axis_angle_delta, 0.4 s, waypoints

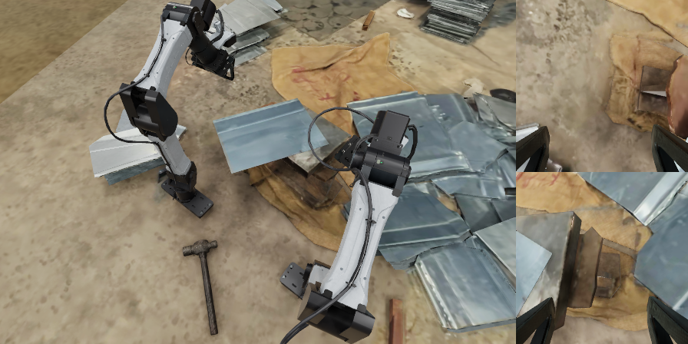R 244 -183 328, 61 23 -76, 0 -96 -29, 74. L 301 331 320, 46 -3 -89, 5 -100 5, 80. Camera -238 -241 886, 45 35 -82, 62 -79 0

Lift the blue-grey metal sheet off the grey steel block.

right position: -3.0 4.3 4.0; rotation: 0.73 -0.67 -0.15 16.6; gripper: 6.0
left position: -0.2 -0.2 0.6; rotation: -0.84 -0.48 -0.24 1.0; gripper: 8.0
